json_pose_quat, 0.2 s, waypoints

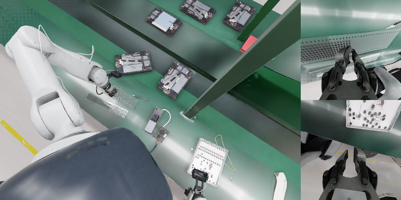R 271 -272 122, 13 11 -98, 64 -77 0, 17. L 171 420 15, 12 -24 -96, 44 -86 27, 3. Camera 199 14 1029, 14 24 -96, 85 -52 0
{"right": {"position": [0.271, -0.272, 0.122], "rotation": [0.031, -0.937, -0.339, -0.083], "gripper": 0.017}, "left": {"position": [0.171, 0.420, 0.015], "rotation": [0.133, 0.963, 0.232, 0.031], "gripper": 0.003}}

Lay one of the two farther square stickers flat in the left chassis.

{"left": {"position": [0.166, 0.429, 0.014], "rotation": [0.189, 0.954, 0.229, 0.046], "gripper": 0.000}}
